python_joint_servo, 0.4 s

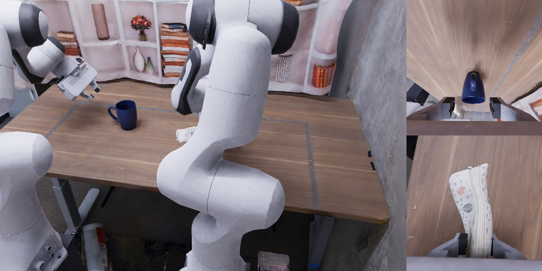R joints -14 23 25 -132 -20 152 -27, 511 -135 92, 1 0 -100, 99 16 1, 23. L joints 16 37 4 -97 -47 108 0, 621 334 146, 0 -71 -71, 100 0 0, 50. Camera -467 -302 816, 79 14 -60, 17 -98 0
right.servo_j([-0.239, 0.403, 0.429, -2.302, -0.354, 2.650, -0.479])
right.gripper.move(0.023)
left.servo_j([0.271, 0.641, 0.067, -1.695, -0.825, 1.886, -0.007])
left.gripper.move(0.050)

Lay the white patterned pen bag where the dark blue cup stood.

right.servo_j([-0.265, 0.507, 0.489, -2.136, -0.431, 2.547, -0.837])
right.gripper.move(0.000)
